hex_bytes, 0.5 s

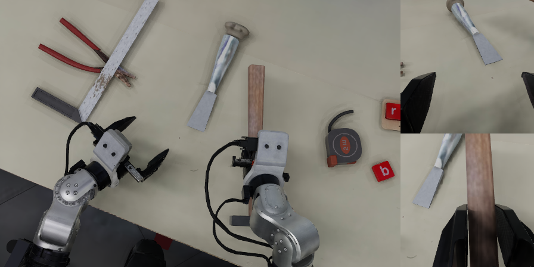R 98 862 220, -6 58 81, 99 14 -3, 24. L -96 876 234, 69 31 66, 69 -1 -72, 82. Camera 941, 0 96 26, 100 0 0

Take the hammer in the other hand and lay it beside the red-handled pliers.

9867A66FDB6CA559BFFFF9388DB8294898066AC000
